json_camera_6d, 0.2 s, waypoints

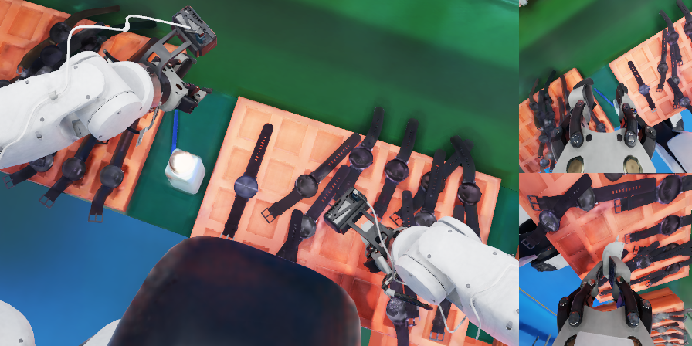R 195 123 1096, -19 3 98, 70 -70 16, 9. L -107 -150 1066, 44 -20 88, 66 73 -16, 39. Camera 1218, 0 -22 -97
{"right": {"position": [0.195, 0.123, 1.096], "rotation": [-0.689, -0.716, -0.115, 0.699, -0.698, 0.157], "gripper": 0.009}, "left": {"position": [-0.107, -0.150, 1.066], "rotation": [0.609, -0.652, -0.451, 0.662, 0.732, -0.165], "gripper": 0.039}}

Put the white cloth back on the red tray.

{"right": {"position": [0.165, 0.163, 1.127], "rotation": [-0.721, -0.684, -0.114, 0.663, -0.728, 0.174], "gripper": 0.000}, "left": {"position": [-0.053, -0.119, 1.077], "rotation": [0.615, -0.645, -0.454, 0.650, 0.740, -0.171], "gripper": 0.044}}
